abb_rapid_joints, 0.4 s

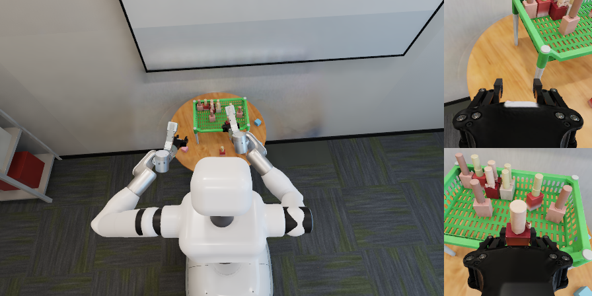R joints 33 12 -41 -95 55 49 -46, 574 -36 192, 80 16 -58, 22 -98 2, 31. L joints -11 53 28 -116 -63 34 27, 497 212 185, 80 -19 -56, -23 -97 0, 38. Camera -194 -13 1340, 48 1 -88, -1 -100 -2
T_ROB_R: MoveAbsJ [33.4,11.5,-40.6,-95.2,55.2,48.5,-46.2], vmax, fine, tool0;
T_ROB_R: g_MoveTo 31.2;
T_ROB_L: MoveAbsJ [-10.8,52.7,27.6,-115.8,-63.5,34.3,27.2], vmax, fine, tool0;
T_ROB_L: g_MoveTo 38.4;

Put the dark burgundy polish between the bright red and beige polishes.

T_ROB_R: MoveAbsJ [22.1,7.2,-40.0,-104.8,54.3,45.8,-62.8], vmax, fine, tool0;
T_ROB_R: g_MoveTo 0.0;
T_ROB_L: g_MoveTo 37.2;
